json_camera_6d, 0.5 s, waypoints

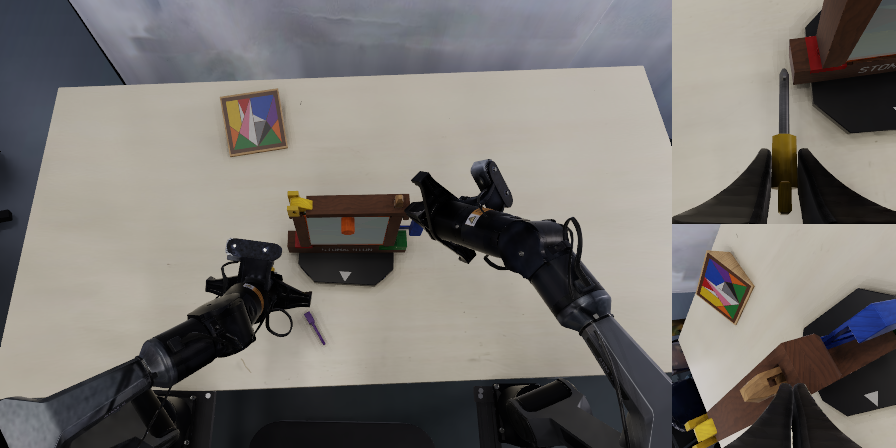R 125 -22 730, -48 -21 85, 53 71 47, 0. L -116 92 796, 5 -18 98, 99 14 -3, 12. Camera 907, -1 -37 -93
{"right": {"position": [0.125, -0.022, 0.730], "rotation": [0.698, -0.678, 0.231, 0.528, 0.705, 0.473], "gripper": 0.000}, "left": {"position": [-0.116, 0.092, 0.796], "rotation": [0.135, -0.973, -0.190, 0.989, 0.143, -0.028], "gripper": 0.012}}

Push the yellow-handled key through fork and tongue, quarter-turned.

{"right": {"position": [0.120, -0.026, 0.729], "rotation": [0.704, -0.667, 0.245, 0.510, 0.714, 0.480], "gripper": 0.000}, "left": {"position": [-0.067, 0.051, 0.718], "rotation": [-0.009, -0.917, -0.400, 1.000, -0.009, -0.002], "gripper": 0.000}}
